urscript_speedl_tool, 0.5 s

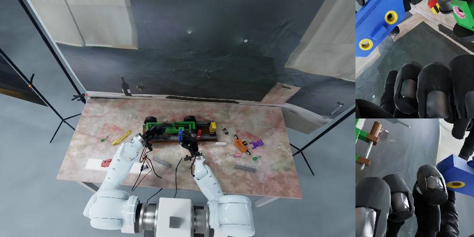R 12 1037 534, -85 -51 15, -18 1 -98, 46, tips -42 -110 201, -13 -168 194, -7 -127 124, 12 -123 117, 18 -112 91. L -49 1004 541, 98 1 -18, 18 1 98, 63, tips -35 108 216, -9 178 211, 4 121 123, 13 120 110, 28 119 94. Camera 1274, 0 84 54, 100 0 0

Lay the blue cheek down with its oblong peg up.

speedl(in_tool([0.001, 0.000, 0.001, 0.00, 0.00, -0.01]), a=5) # right
rq_move(255) # right
set_thumb([0.000, 0.000, 0.000]) # right
set_index([0.000, 0.000, 0.000]) # right
set_middle([0.000, 0.000, 0.000]) # right
set_ring([0.000, 0.000, 0.000]) # right
set_little([0.000, 0.000, 0.000]) # right
speedl(in_tool([0.001, 0.001, 0.009, 0.00, 0.00, 0.00]), a=5) # left
rq_move(73) # left
set_thumb([0.000, 0.000, 0.000]) # left
set_index([0.000, 0.000, 0.000]) # left
set_middle([0.000, 0.000, 0.000]) # left
set_ring([0.000, 0.000, 0.000]) # left
set_little([0.000, 0.000, 0.000]) # left
